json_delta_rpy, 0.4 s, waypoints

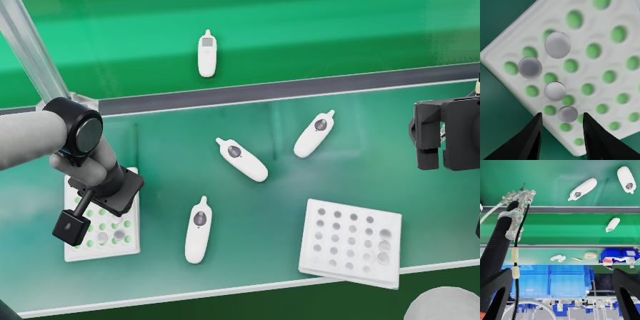R 278 -245 362, 56 2 -83, -2 100 0, 89. L 365 193 34, 1 0 -100, 56 83 1, 36. Camera 11 20 860, 45 -4 -89, -10 -100 0

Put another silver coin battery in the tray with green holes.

{"left": {"position": {"x": -15.4, "y": -54.0, "z": 33.4}, "rotation": {"roll": -0.1, "pitch": -0.5, "yaw": 2.0}, "grip": 0.41}}
